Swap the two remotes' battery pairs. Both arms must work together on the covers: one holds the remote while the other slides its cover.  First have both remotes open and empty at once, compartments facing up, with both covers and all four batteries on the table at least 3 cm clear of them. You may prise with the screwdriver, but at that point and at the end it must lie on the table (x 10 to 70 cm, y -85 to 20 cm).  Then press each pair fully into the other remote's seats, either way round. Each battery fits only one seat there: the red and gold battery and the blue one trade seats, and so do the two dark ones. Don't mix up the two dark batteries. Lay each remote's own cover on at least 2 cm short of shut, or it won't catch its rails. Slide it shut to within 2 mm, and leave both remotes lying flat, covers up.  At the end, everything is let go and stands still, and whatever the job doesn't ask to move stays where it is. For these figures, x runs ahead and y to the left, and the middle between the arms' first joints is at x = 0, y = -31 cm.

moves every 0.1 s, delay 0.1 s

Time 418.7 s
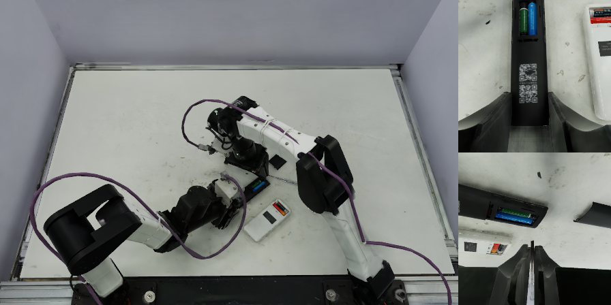C559 R521728368519598498544493589003 L502736349568546557564500423040

L467549474485499519490
R501502500 L467549474485499519490
R501505500499500499498 L467549474485499519490
R501508499498500498498 L467549474485499519490
R502511499498500497498 L467549474485499519490
R502511499497500497498 L467549474485499519490
R501505499 L467549474485499519490
L467549474485499519490
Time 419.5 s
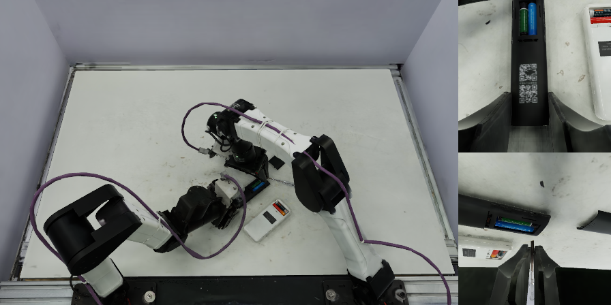C559 R521733367522597495544495590003 L502736349568546557564500423040

R500497501 L467549474485499519490
R500496501 L467549474485499519490
R500495501 L467549474485499519490
R500496501 L467549474485499519490
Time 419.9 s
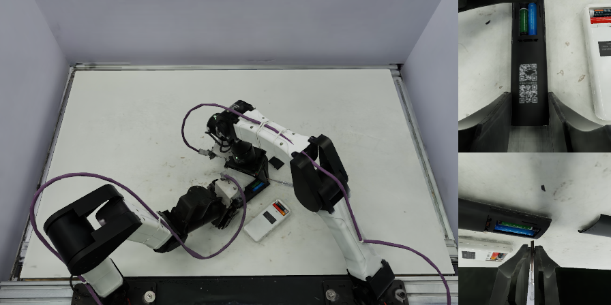C559 R521733367522597494544495590003 L502736349568546557564500423040

R500496500 L467549474485499519490
R501497500 L467549474485499519490
R501498499 L467549474485499519490
L467549474485499519490
